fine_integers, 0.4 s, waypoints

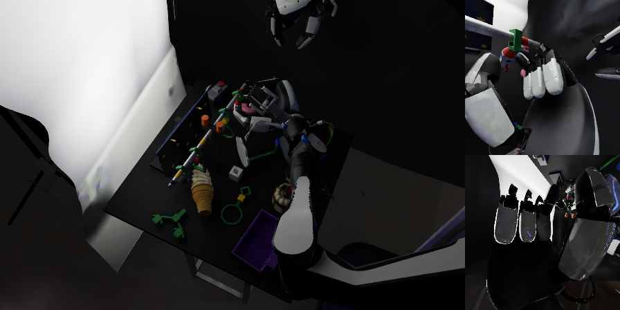R 429 -293 200, -12 56 -82, -98 -21 0, 29, tips 36 99 71, 38 44 76, 22 74 7, 37 72 -7, 50 71 -23. L 491 -115 118, 86 13 -49, 16 -99 1, 27, tips 25 -97 78, 25 -43 79, 19 -76 9, 34 -74 0, 49 -77 -18. Camera 273 443 832, 21 -50 -84, -92 -40 0
42948,-29258,19963,-20824,16891,6597,2946,3563,9859,7082,3790,4415,7603,2189,7427,668,3744,7219,-660,4954,7147,-2254,49104,-11531,11844,-26445,-2213,-15507,2738,2462,-9680,7751,2453,-4331,7916,1896,-7582,897,3444,-7432,19,4881,-7728,-1827

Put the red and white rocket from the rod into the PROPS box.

42941,-29272,19952,-20822,16893,6600,3489,3564,9845,7080,3792,4475,7584,2189,7427,668,3743,7219,-661,4954,7147,-2254,49794,-11564,12071,-26427,-2219,-15540,0,2503,-9268,7638,2485,-4669,7803,1896,-7582,897,3444,-7432,18,4880,-7728,-1829
